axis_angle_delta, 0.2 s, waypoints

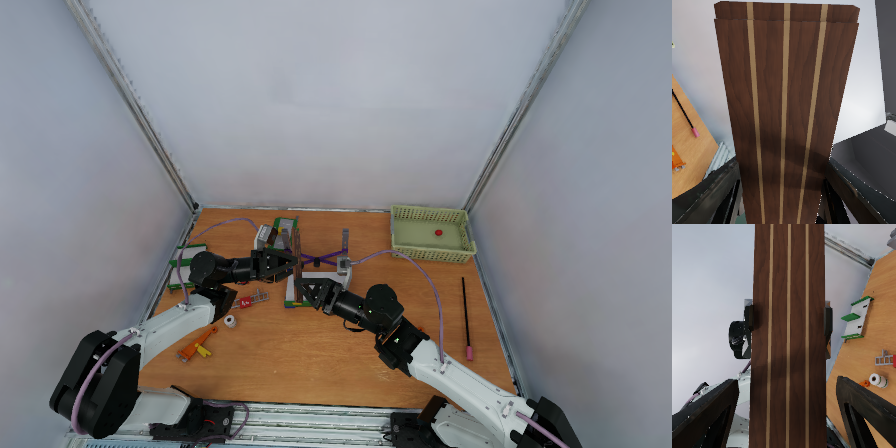R 236 17 328, 41 91 2, 38 -15 -91, 66. L 280 37 341, 5 -98 18, -37 15 92, 49. Camera -51 -64 895, 63 2 -77, 3 -100 0

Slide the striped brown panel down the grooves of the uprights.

right position: -0.4 -0.9 -0.1; rotation: -1.00 -0.05 -0.06 0.1; gripper: 6.7
left position: -0.1 0.1 0.2; rotation: -0.37 -0.93 -0.03 0.6; gripper: 0.6
